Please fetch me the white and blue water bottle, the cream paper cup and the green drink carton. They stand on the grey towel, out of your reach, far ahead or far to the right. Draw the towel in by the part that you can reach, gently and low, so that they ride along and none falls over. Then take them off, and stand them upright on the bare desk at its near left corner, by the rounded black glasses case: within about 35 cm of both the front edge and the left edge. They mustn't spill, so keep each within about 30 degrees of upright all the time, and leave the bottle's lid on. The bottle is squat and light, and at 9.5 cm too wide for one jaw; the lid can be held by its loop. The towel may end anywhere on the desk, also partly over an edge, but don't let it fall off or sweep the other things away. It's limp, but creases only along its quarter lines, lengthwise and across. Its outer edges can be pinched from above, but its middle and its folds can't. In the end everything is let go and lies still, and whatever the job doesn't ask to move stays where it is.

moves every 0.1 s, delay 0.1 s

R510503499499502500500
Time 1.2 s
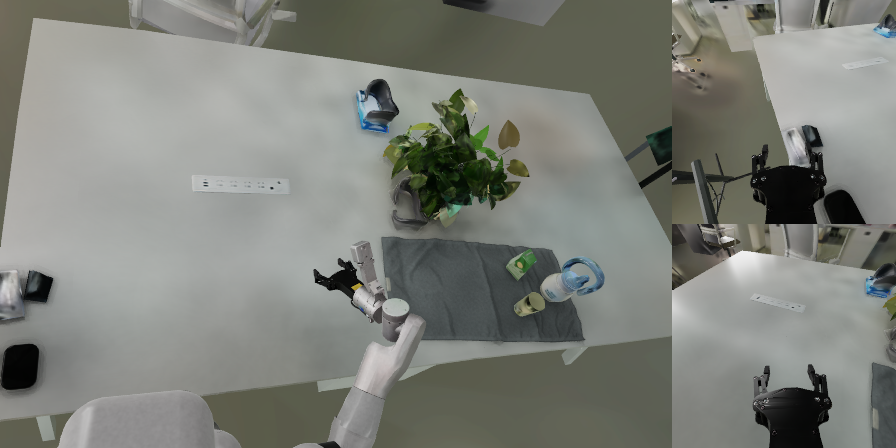C555 R591775381458559569584497554070e596761264 L402783344508560580600498492070e429773228

R521507498498504500500
R541514495497509499493
R555519493496512499493e517490490
R565523492495513499490e521487491
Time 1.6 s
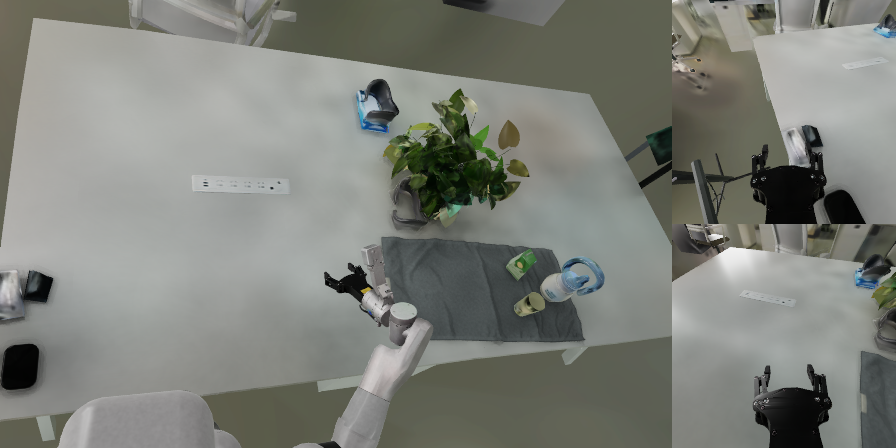C555 R605779380465561572590499544065e598760263 L402783344508560580600498492070e429773228

R570526490494514498493
R569524491494514499491
R568523492494514499494
R565520493495514499492
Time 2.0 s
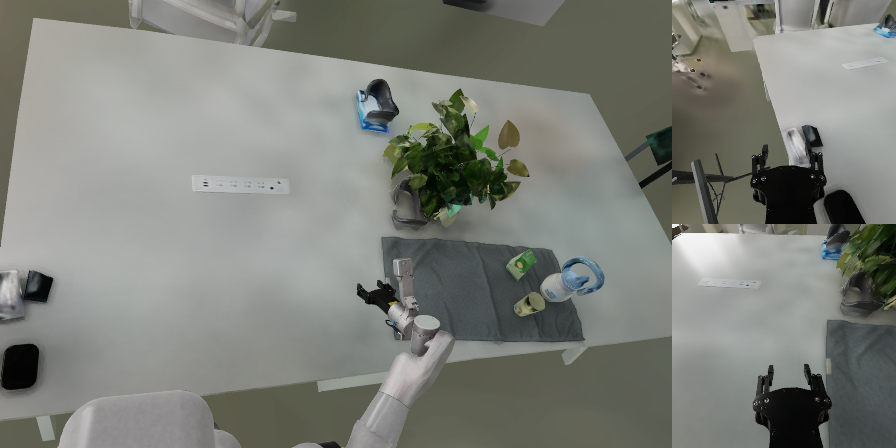C555 R633790377481567571597500526054e604756264 L402783344508560580600498492070e429773228

R561518494496513499494
R544513496497509500495
R529507498498506500500
R514502500
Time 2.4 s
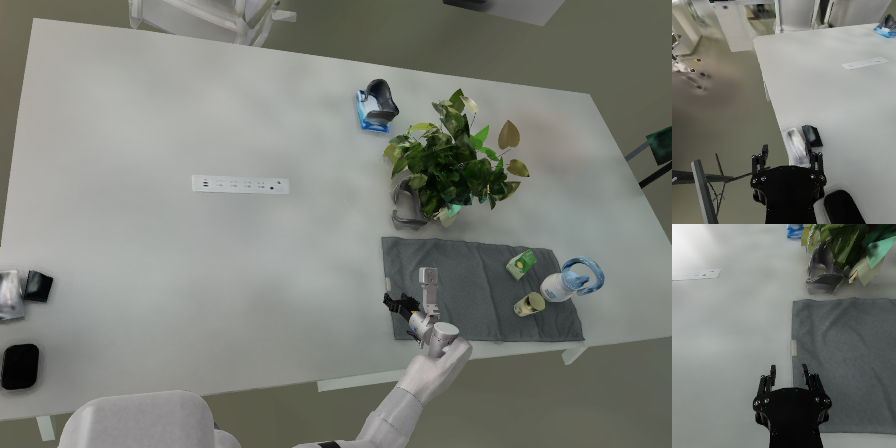C555 R651795376491571570599500513048e607752267 L402783344508560580600498492070e429773228

R504500500
hold
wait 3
R501508505
R501515509
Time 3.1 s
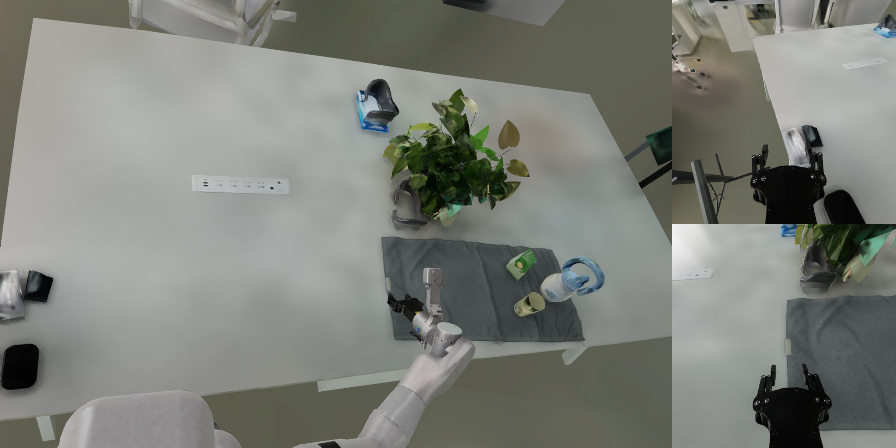C555 R653796376492571570599499512047e608751269 L402783344508560580600498492070e429773228

R499520512
R499521514
R499517511
R499512507
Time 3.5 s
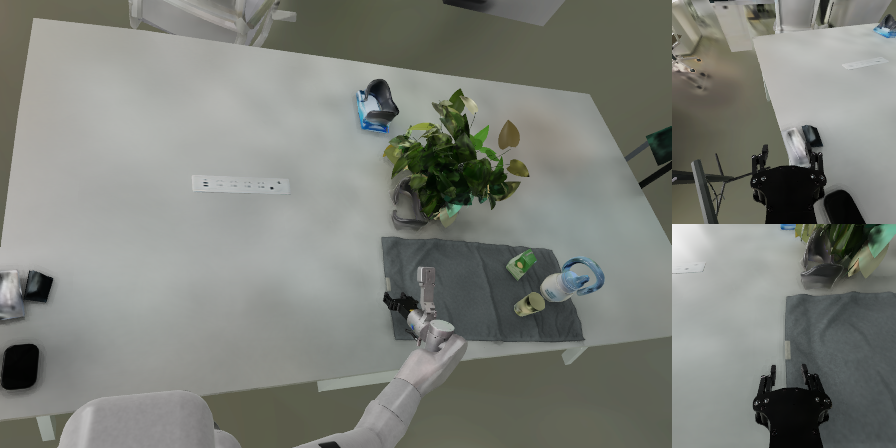C555 R652805381492571570599500512047e607751274 L402783344508560580600498492070e429773228

R499510503
R499510501
R499507500500500500460
R499503500500500500460
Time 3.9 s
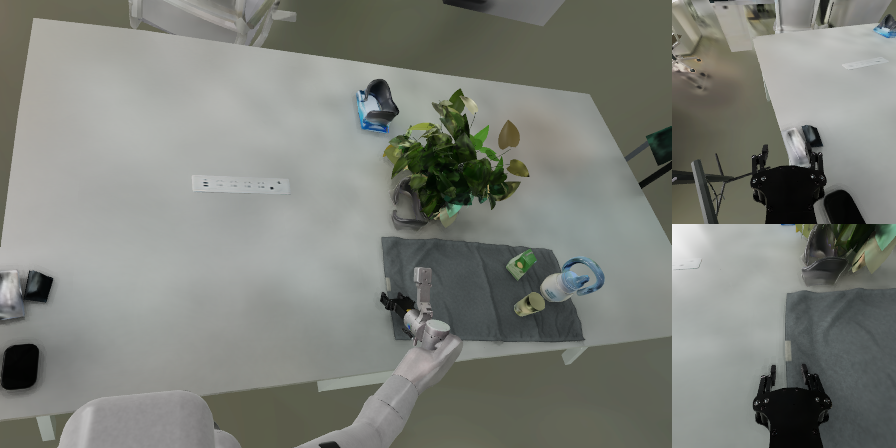C555 R653807382492571570599499512035e606751276 L402783344508560580600498492070e429773228

R498502500500500501465
R499501500500500501484
R499501500500500500492
R499500500500500500492
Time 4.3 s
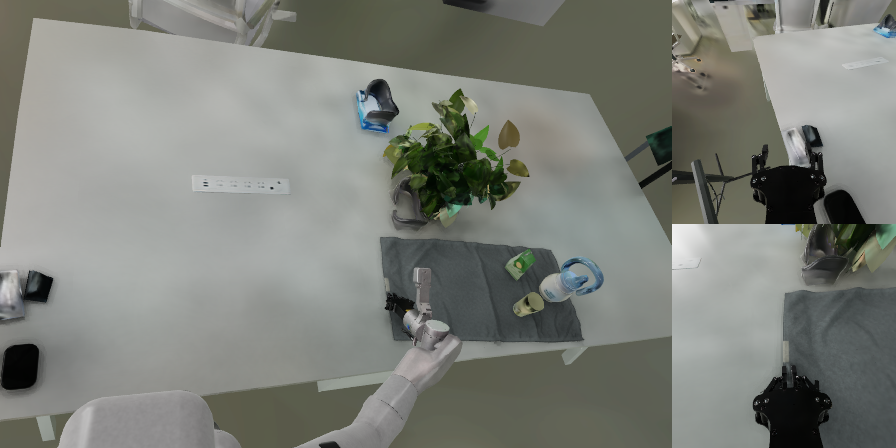C555 R652808382492571570599500512009e606751276 L402783344508560580600498492070e429773228

R500500500500500500492
hold
hold
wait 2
R492499500
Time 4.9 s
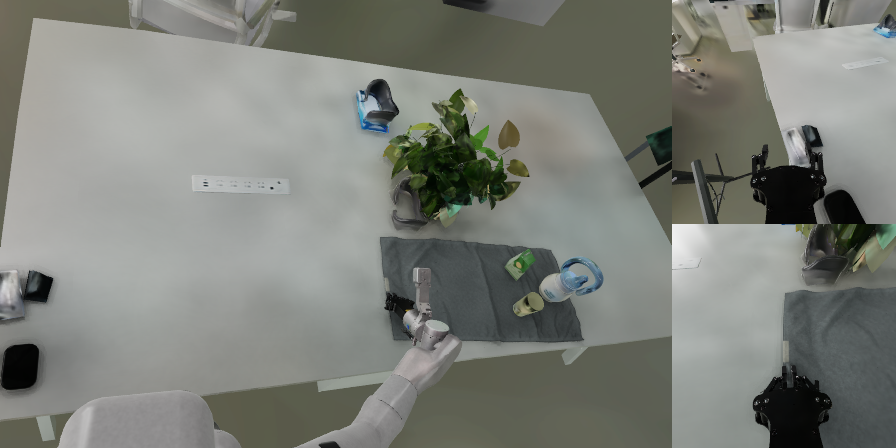C555 R652808382492571570599500512009e605752275 L402783344508560580600498492070e429773228

R484499500
R473499499
R466499498
R459498498500501500492
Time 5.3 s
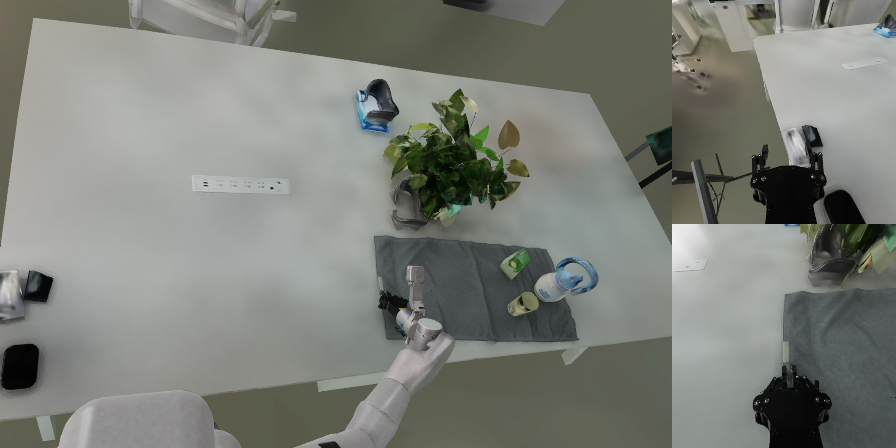C555 R643806381492571570599500511009e601756271 L402783344508560580600498492070e429773228

R456499498
R455500498
R455500498
R454501498500501500492
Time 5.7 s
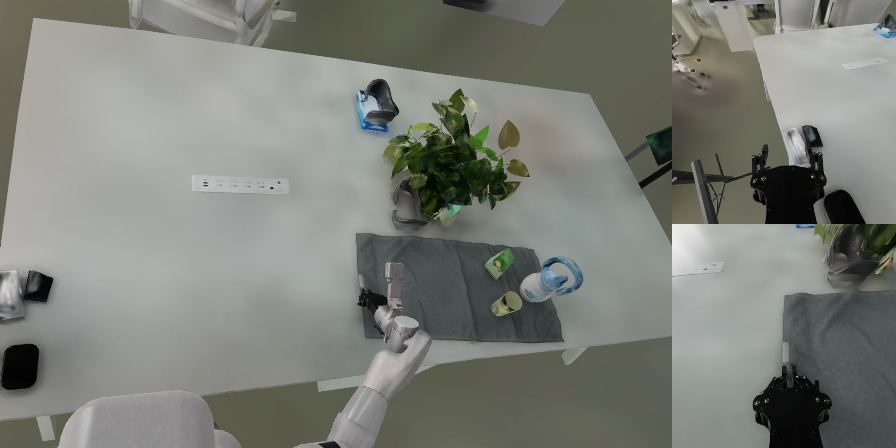C555 R627806380494571570600499510009e592763265 L402783344508560580600498492070e429773228

R453501498
R452502498
R453501498500500501492
R454501499
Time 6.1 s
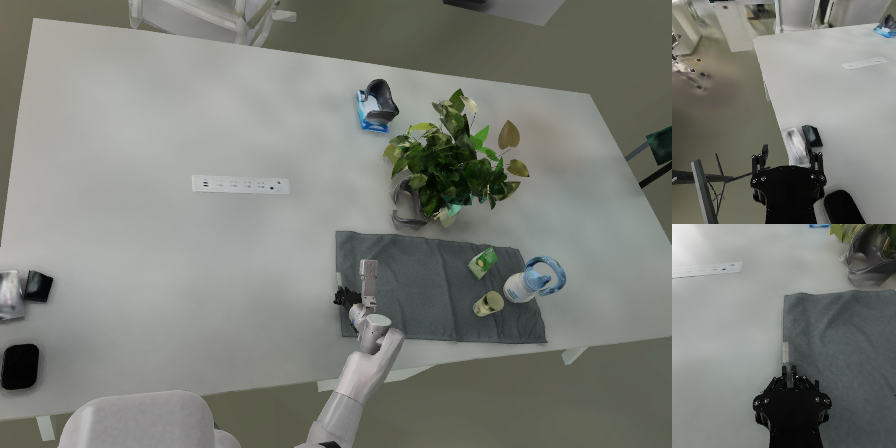C555 R609806379495571570600499508009e582767261 L402783344508560580600498492070e429773228

R454501499500501501492
R453500499
R452500499
R453500498500500500492
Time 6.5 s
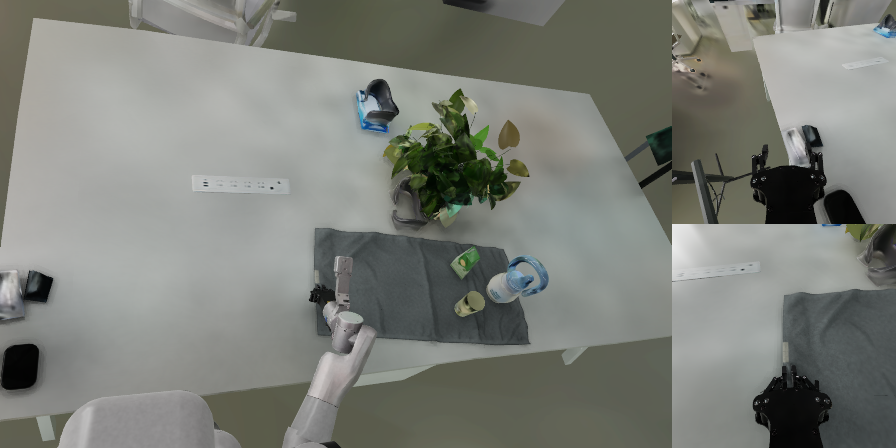C555 R592806379496571570600499507009e570770258 L402783344508560580600498492070e429773228

R453500498500501500492
R453500499
R453501499
R453500499501501501492e480500492
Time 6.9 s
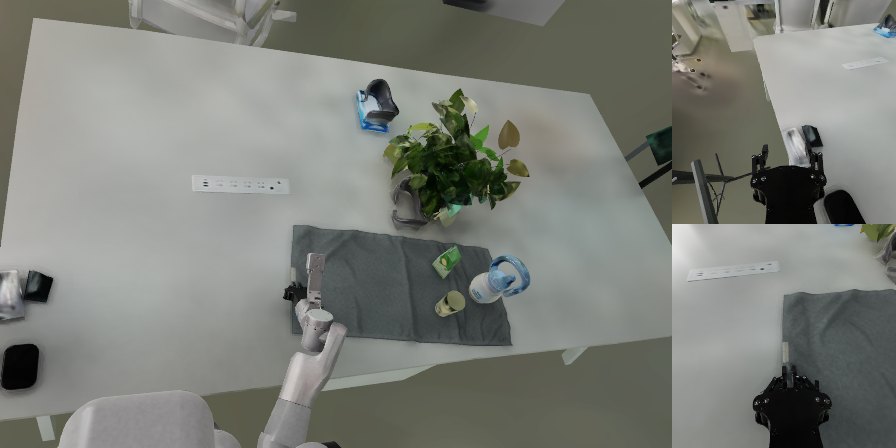C555 R574806378497571570600499505009e559771256 L402783344508560580600498492070e429773228

R453500498e482499492
R454501496
R454500498
R453500499499500501492
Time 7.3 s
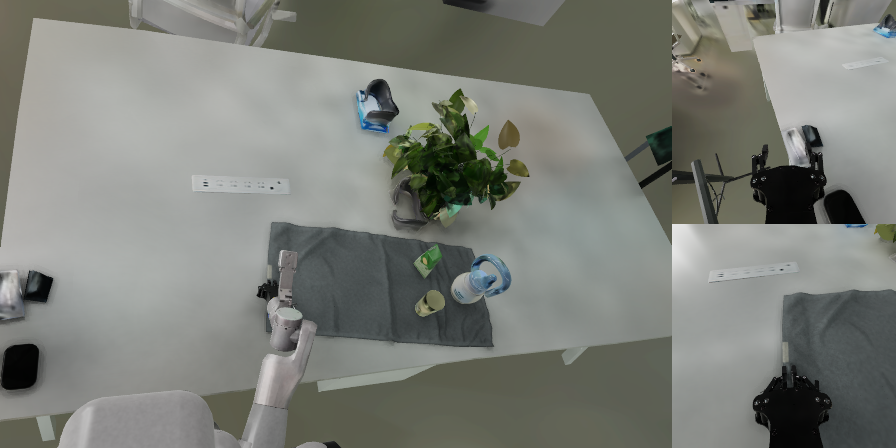C555 R557806377498571571600499504009e552771253 L402783344508560580600498492070e429773228

R452499499e496499497
R453499499500500501492
R455501498
R454502498
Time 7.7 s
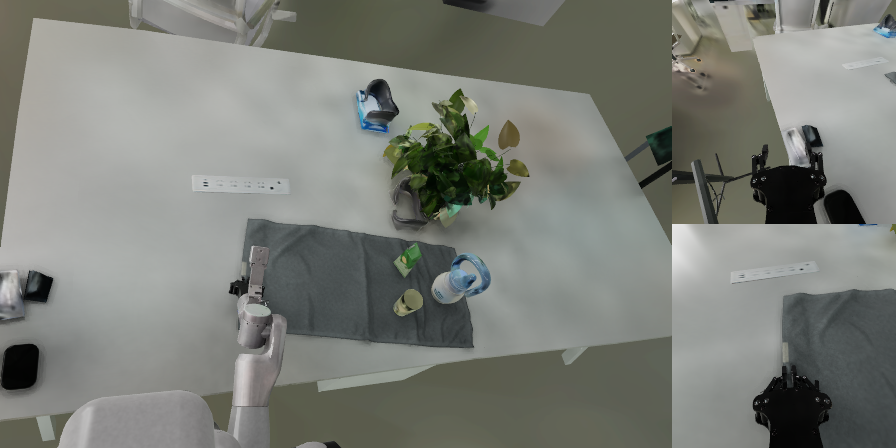C555 R539806376499571571600500502009e548770253 L402783344508560580600498492070e429773228

R454501498500500500492
R454499499
R454499500
R455498500
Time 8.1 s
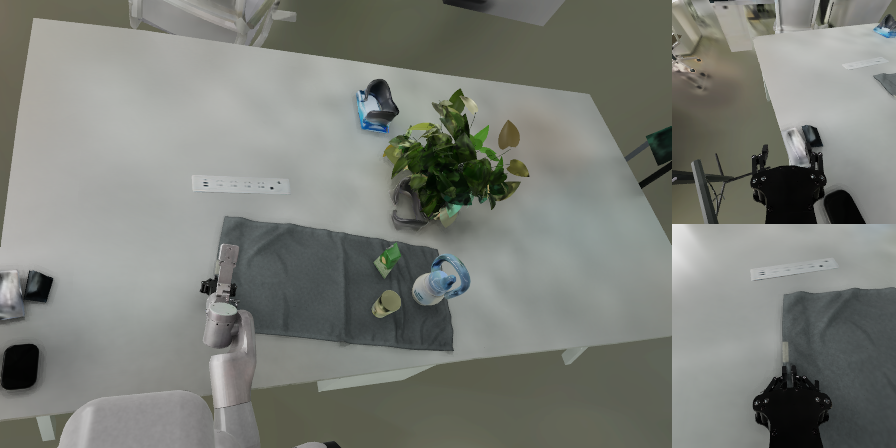C555 R521807375499571570600500501009e547770256 L402783344508560580600498492070e429773228

R455497500500500500492
R454498501
R454497501
R455497501
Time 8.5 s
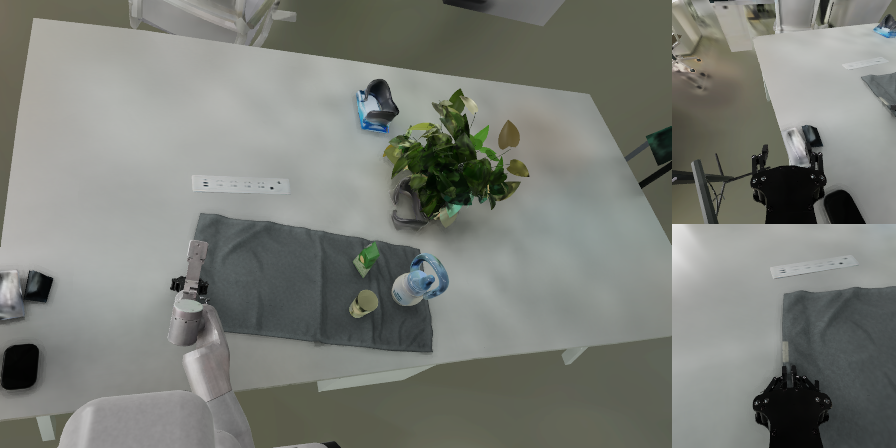C555 R503807374500572570600500500009e545769262 L402783344508560580600498492070e429773228

R455497501501500500492
R460497502
R464496502
R472496502
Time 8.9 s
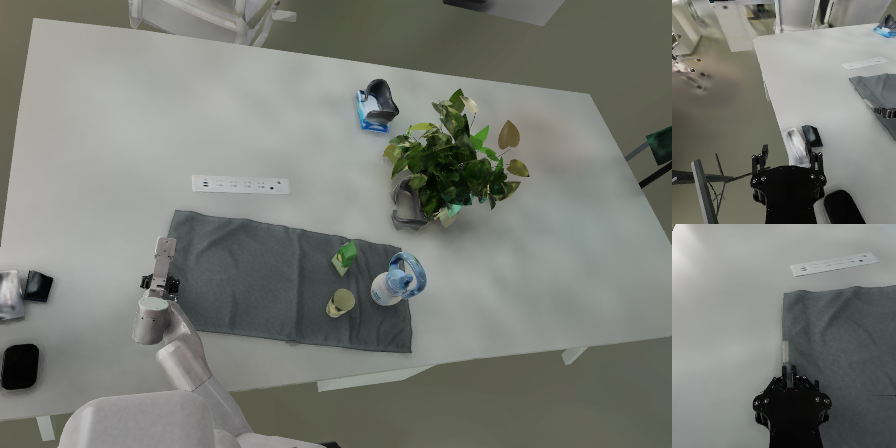C555 R487807373500572570600501500009e543768271 L402783344508560580600498492070e429773228

R479496502e498494521
R489497502501500499523
R497497503501500499523
R500498502501500500518
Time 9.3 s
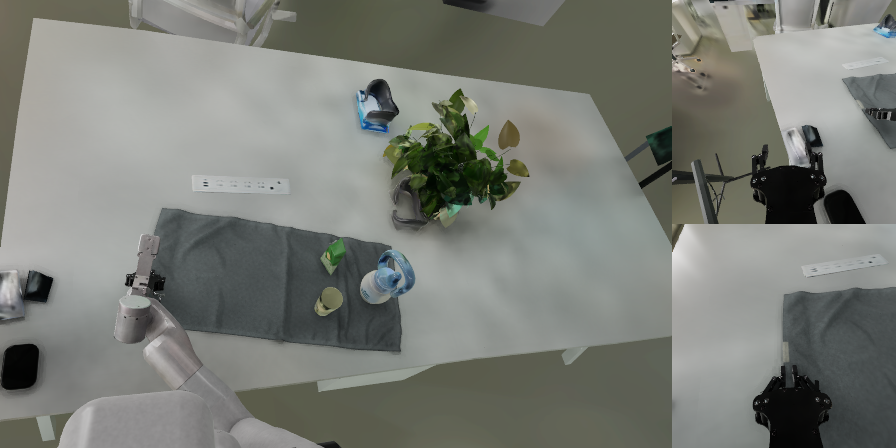C555 R482806373500571570600500500027e543766277 L402783344508560580600498492070e429773228

hold
hold
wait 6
R501488499
R502476499
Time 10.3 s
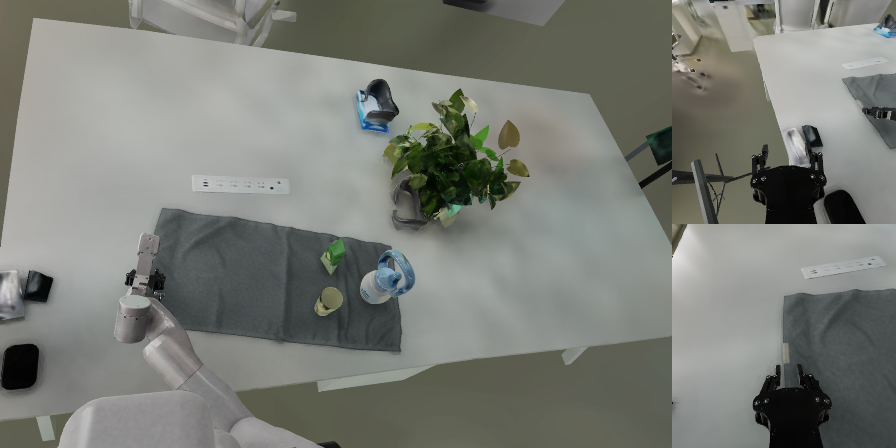C555 R482804373500571571600499500030e543766276 L402783344508560580600498492070e429773228

R512470497
R524470493501501501500
R545483489504502500539e536511484
R557496484505501500539e551512475
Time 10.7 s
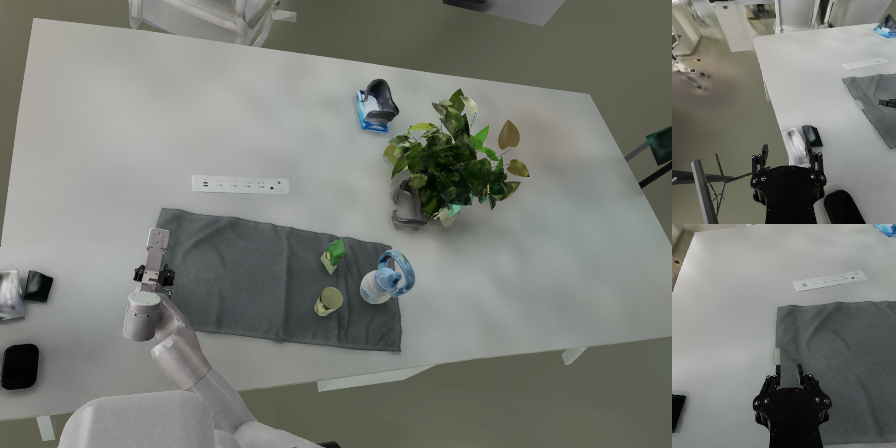C555 R491792371500568573600501499042e550768273 L402783344508560580600498492070e429773228

R568504481505501498527
R570504480505501498508
R571504480505501499500
R572504479505501499500e554491452
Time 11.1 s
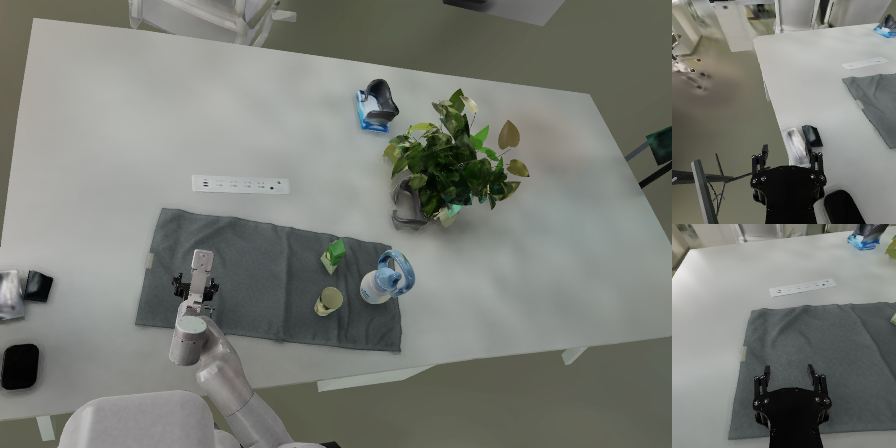C555 R518792365501562579600501498069e572769261 L402783344508560580600498492070e429773228

R572504479504502498500e551485450
R571507476503502498500
R570505478504501498500
R571505477504501498500
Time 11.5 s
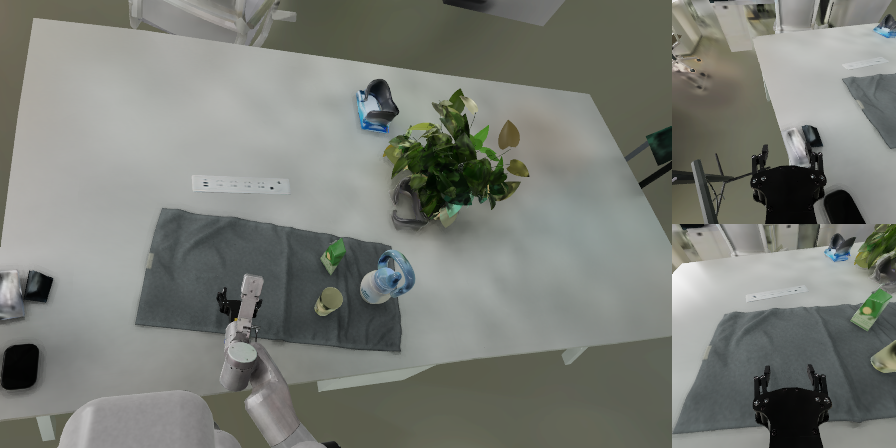C555 R545791359502554584600501496069e594760244 L402783344508560580600498492070e429773228

R571505477504501498500e543456456
R570506476504501497500e533453456
R571506476503501497500
R571506476503501498500
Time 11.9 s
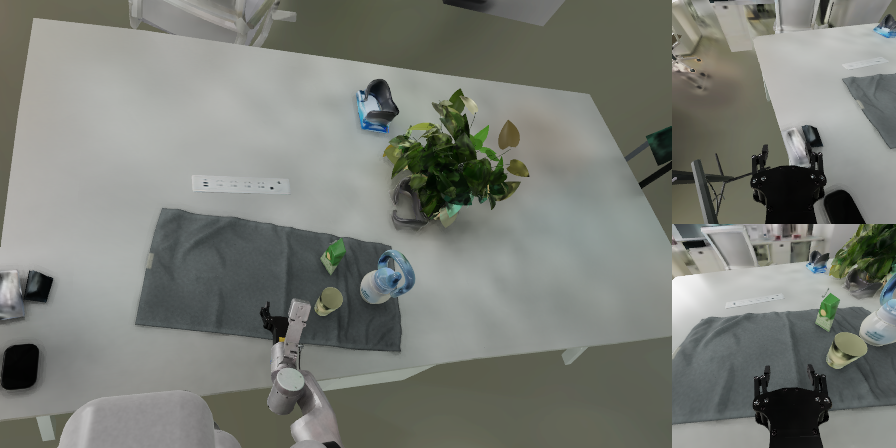C555 R573791353503546589600501496069e609744230 L402783344508560580600498492070e429773228

R565507478502502498500
R558509479501502498500e501472473
R539506485e497484481
R527505489500502498500
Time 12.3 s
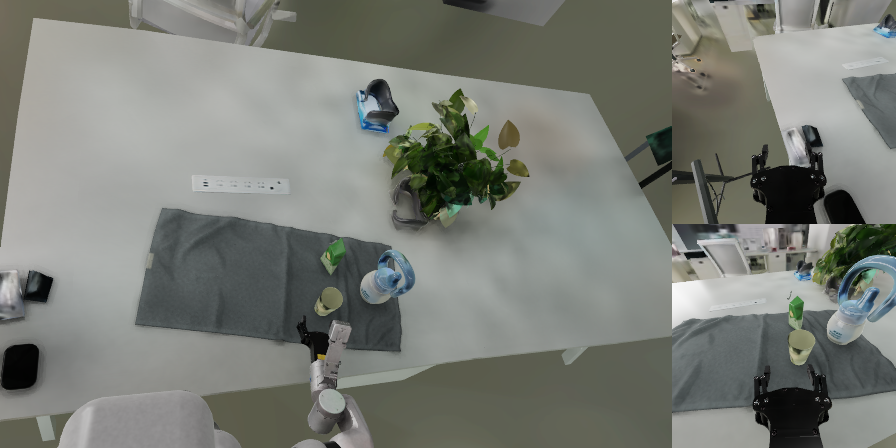C555 R594792347505543590600500494069e614732220 L402783344508560580600498492070e429773228

R512503495
R506503497
R502501499
R502501499
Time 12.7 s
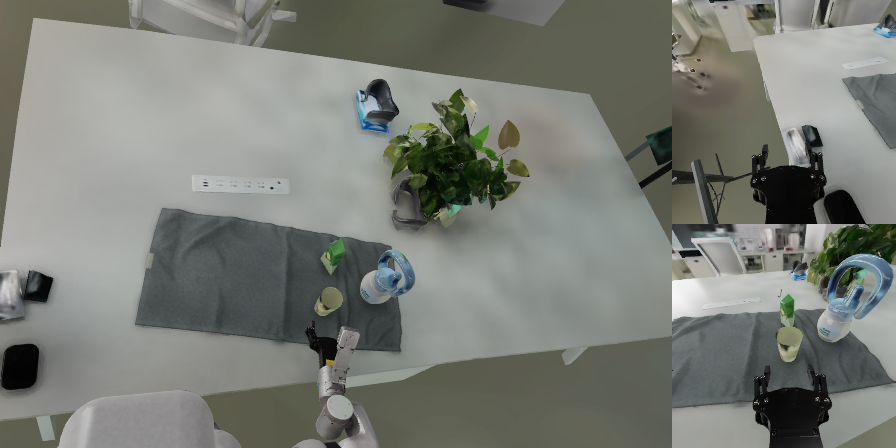C555 R597792346506542590600499494069e614731219 L402783344508560580600498492070e429773228

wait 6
R502505511
R503510523
R503509532
R503506535
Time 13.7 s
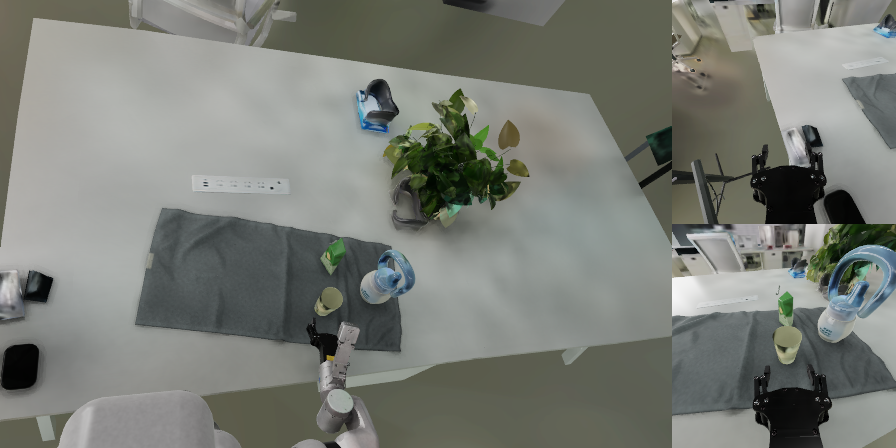C555 R599796353507543590600499493069e614735224 L402783344508560580600498492070e429773228

R502503533
R501501530
R500499523
R500498517
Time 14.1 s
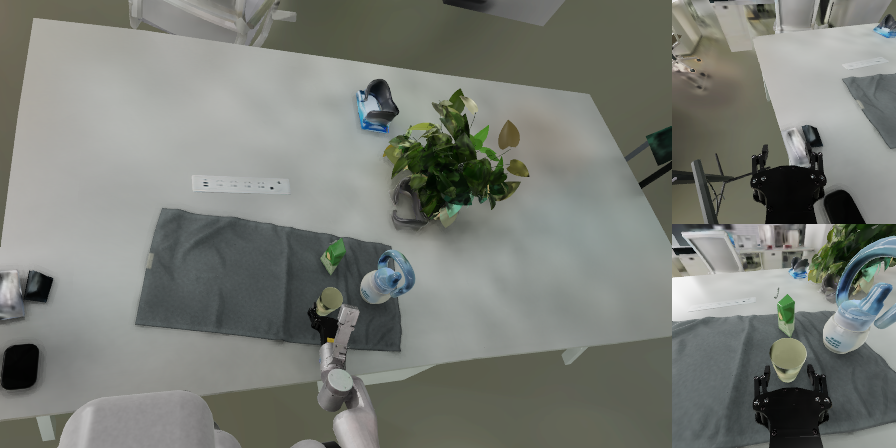C555 R599798363507543590600499493069e614740232 L402783344508560580600498492070e429773228

R499498509500499501494e497507504
R499499504500499500494e497504500
R501499501501501500488
R500499501500501500488
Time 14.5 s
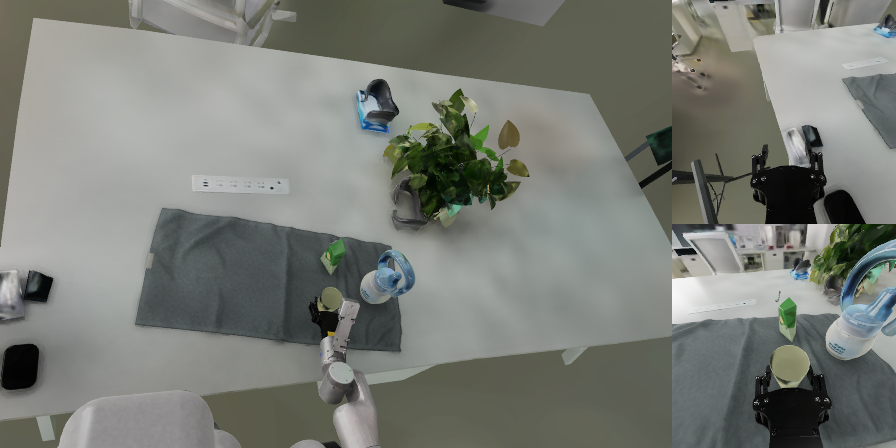C555 R599797365506542590600499494061e614742234 L402783344508560580600498492070e429773228

R499500500500500500488
R498499501500499500488
R499499501500500500494
R500500500500500500494
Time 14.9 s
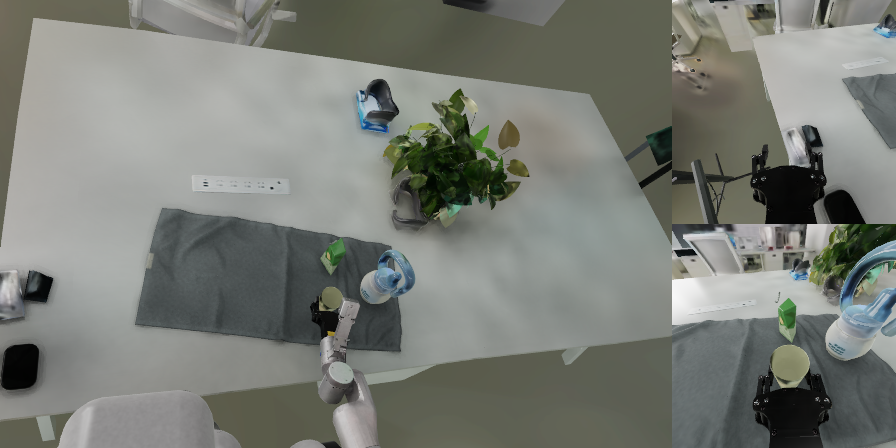C555 R599797366506542590600499494055e614742234 L402783344508560580600498492070e429773228

R499489500500500500494
R499479500500500500504
R501474500
R501476499
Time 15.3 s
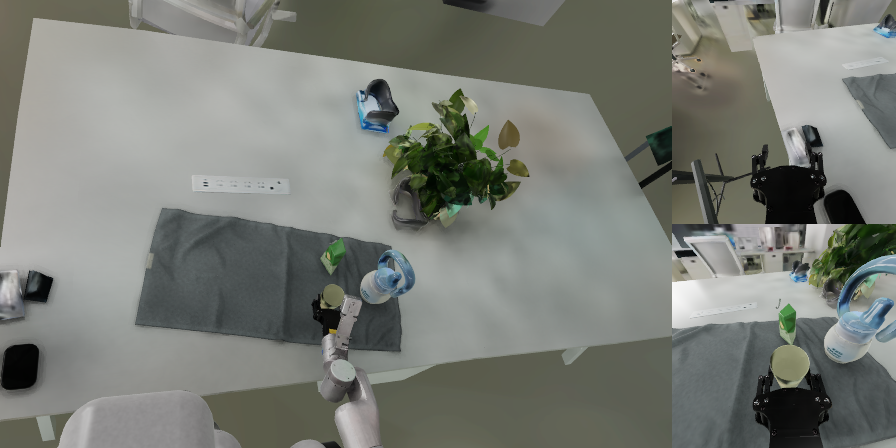C555 R599791366506542590600500494055e614741233 L402783344508560580600498492070e429773228

R500486499
R500495500
hold
hold
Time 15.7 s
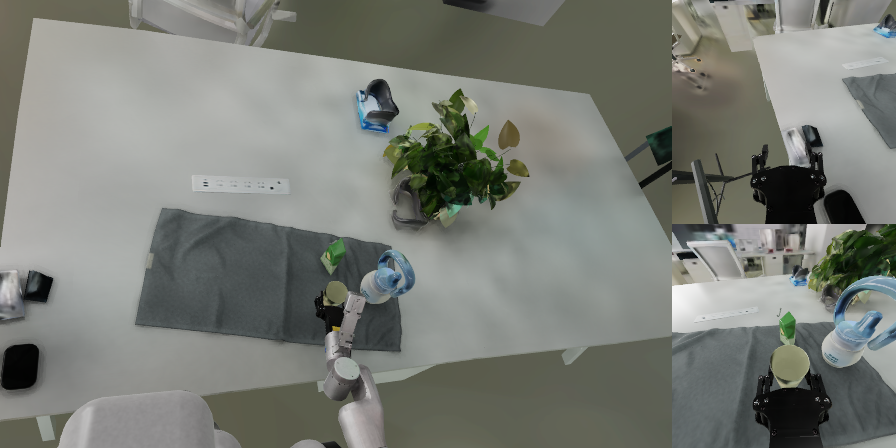C555 R599787366506542590600500494055e615739233 L402783344508560580600498492070e429773228

R493500500
R486500500500498500500
R465499501500495500500
R451499501500494500500
R439497502501493501500
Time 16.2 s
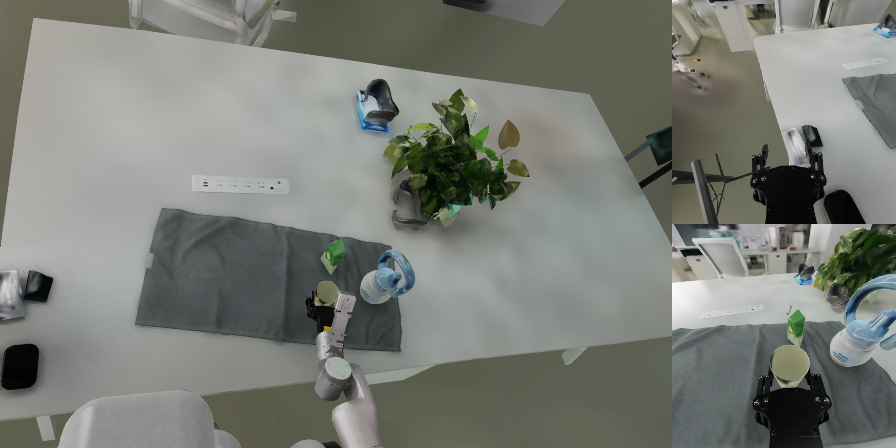C555 R587788365502543590600499499055e614742234 L402783344508560580600498492070e429773228

R435497503501493501500e484524511
R433496503501493501500e480527512
R433495504501493502500
R433495504501493502500
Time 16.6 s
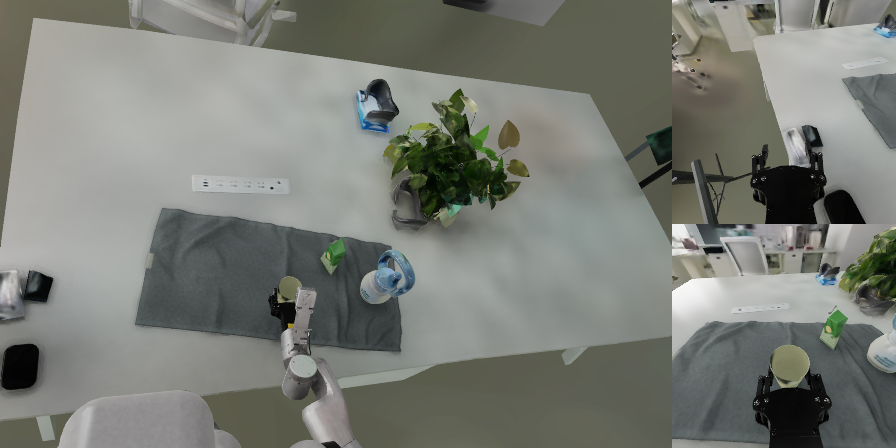C555 R561788364493543590600499508055e608750239 L402783344508560580600498492070e429773228

R433495504501493501500
R432495504501493501500
R433495504501493501500e466526517
R433496504501493501500e463525516
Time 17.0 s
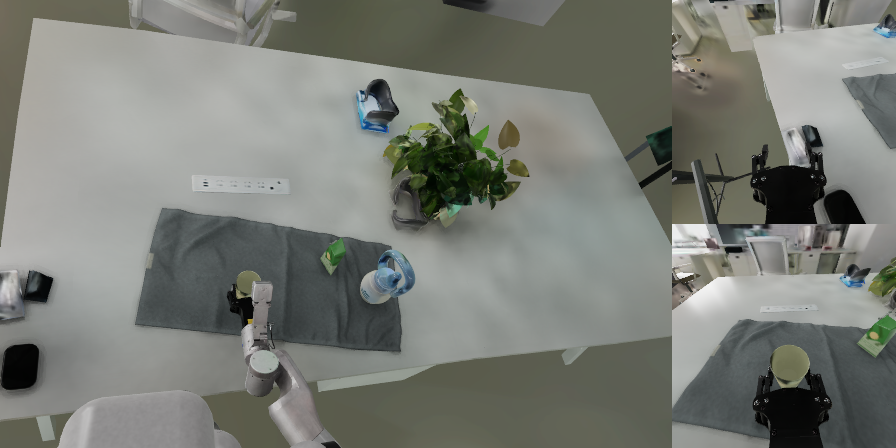C555 R535788364484543589598498518055e597759247 L402783344508560580600498492070e429773228

R433497503501493502500
R433496503501493502500
R434496503500493501500
R433496503500492501500
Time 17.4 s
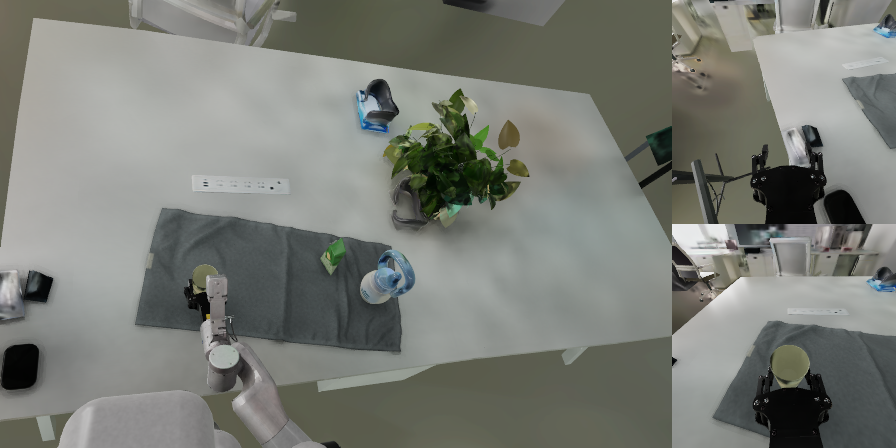C555 R509788364475543587596499528055e583767254 L402783344508560580600498492070e429773228

R433496503501493501500e457511518
R434496503501493500500e456508518
R431498501500493501500
R437497502501492501500
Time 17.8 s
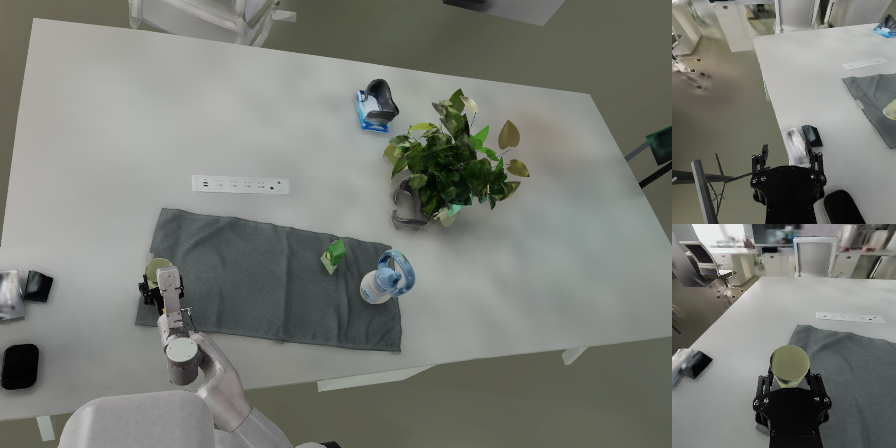C555 R483788364467543584593499537055e568770261 L402783344508560580600498492070e429773228

R442498502500491501500
R457506503500495500500
R467514503
R482522501e494497514
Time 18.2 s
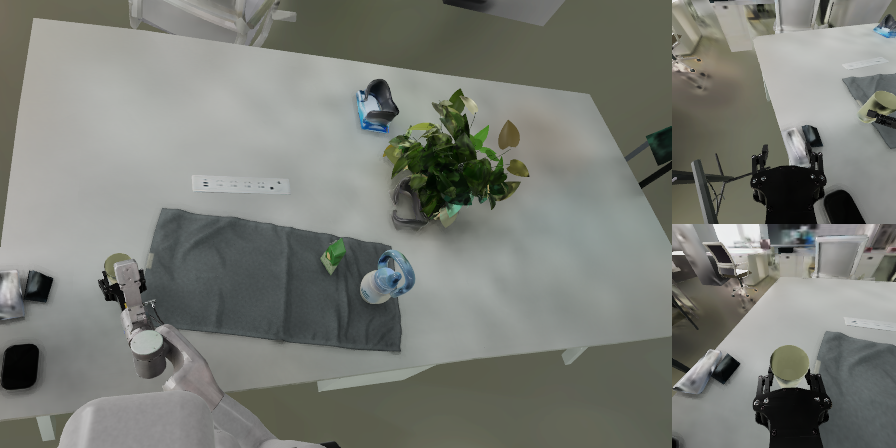C555 R464791364460543581590500544055e558770267 L402783344508560580600498492070e429773228

R494524500e505498513
R501519502
R501514501
R500506500501500500515
